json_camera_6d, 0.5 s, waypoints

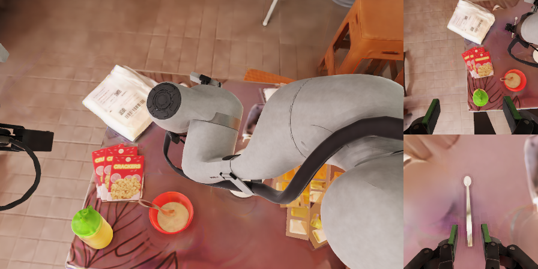R -7 -20 950, 18 11 98, 91 36 -21, 33. L -276 4 527, 6 4 100, 99 12 -7, 86. Camera 849, 0 -50 -87
{"right": {"position": [-0.007, -0.020, 0.950], "rotation": [0.380, -0.924, 0.040, 0.908, 0.364, -0.207], "gripper": 0.033}, "left": {"position": [-0.276, 0.004, 0.527], "rotation": [0.127, -0.991, 0.034, 0.990, 0.124, -0.069], "gripper": 0.086}}

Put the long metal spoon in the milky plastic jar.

{"right": {"position": [-0.007, -0.010, 0.975], "rotation": [0.378, -0.925, 0.041, 0.909, 0.362, -0.205], "gripper": 0.034}, "left": {"position": [-0.276, 0.004, 0.527], "rotation": [0.127, -0.991, 0.034, 0.990, 0.124, -0.069], "gripper": 0.086}}
